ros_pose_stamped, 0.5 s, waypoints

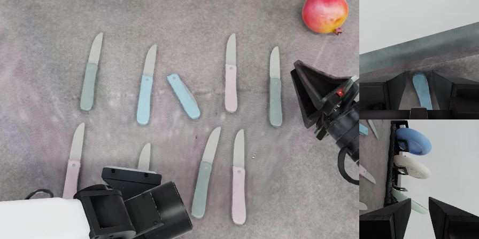R 336 -199 139, 83 56 -1, 1 1 100, 24. L 127 38 13, 14 -5 -99, 27 96 -1, 34. Camera 2 -15 723, 41 -2 -91, -1 -100 2
right_pose: {position: {x: 0.3364, y: -0.1986, z: 0.1394}, orientation: {x: 0.333, y: 0.629, z: 0.621, w: 0.327}}
right_gripper: {position: 0.0244}
left_pose: {position: {x: 0.1265, y: 0.0379, z: 0.0128}, orientation: {x: 0.136, y: 0.988, z: -0.018, w: 0.074}}
left_gripper: {position: 0.0345}

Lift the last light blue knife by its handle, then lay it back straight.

right_gripper: {position: 0.0259}
left_pose: {position: {x: 0.1334, y: 0.0356, z: 0.0295}, orientation: {x: 0.128, y: 0.988, z: -0.014, w: 0.085}}
left_gripper: {position: 0.0348}
